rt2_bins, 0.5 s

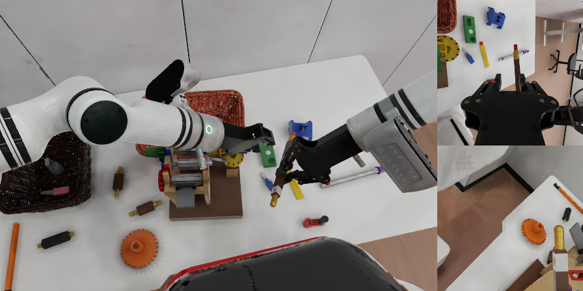R 275 -119 297, -2 68 -73, 69 54 48, 12. L 348 -95 286, 9 -71 -70, -8 -71 70, 29. Camera 112 38 792, 44 -10 -89, -21 -98 0

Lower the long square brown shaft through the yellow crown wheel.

0 128 128 128 128 128 128 255 130 110 121 122 143 132 135
